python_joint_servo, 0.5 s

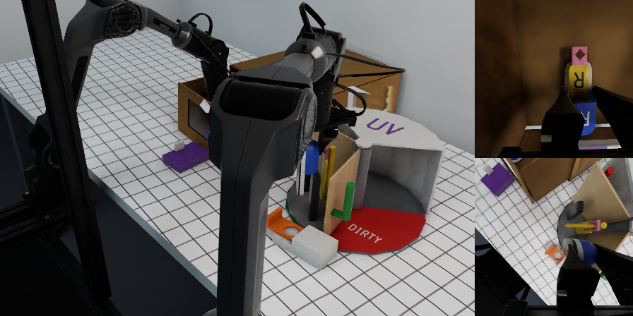R joints 33 101 -91 8 63 -23, 348 -53 174, 22 25 -94, 80 -60 3, 34. L joints -2 118 -79 -3 46 5, 428 308 26, 18 -1 -98, -2 -100 1, 45. Camera -207 -587 626, 51 68 -53, 80 -60 0
right.servo_j([0.572, 1.764, -1.583, 0.132, 1.102, -0.408])
right.gripper.move(0.034)
left.servo_j([-0.036, 2.057, -1.376, -0.058, 0.795, 0.080])
left.gripper.move(0.045)

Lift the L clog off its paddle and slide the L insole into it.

right.servo_j([0.580, 1.738, -1.592, 0.130, 1.120, -0.389])
right.gripper.move(0.000)
left.servo_j([-0.037, 2.059, -1.376, -0.064, 0.799, 0.082])
left.gripper.move(0.000)
